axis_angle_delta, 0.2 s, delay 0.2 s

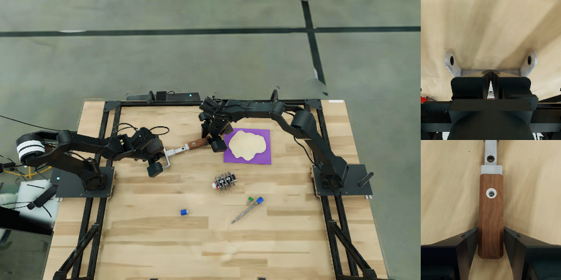R 187 35 16, -19 46 -87, 93 36 -1, 30. L 120 213 17, 20 -54 -82, 94 34 1, 0. Camera -291 4 1042, 43 1 -91, -1 -100 -1

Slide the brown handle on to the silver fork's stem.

right position: -0.5 1.6 0.0; rotation: -0.02 0.60 0.80 0.2; gripper: 0.0
left position: 0.0 0.0 0.0; rotation: -0.85 0.16 0.50 0.1
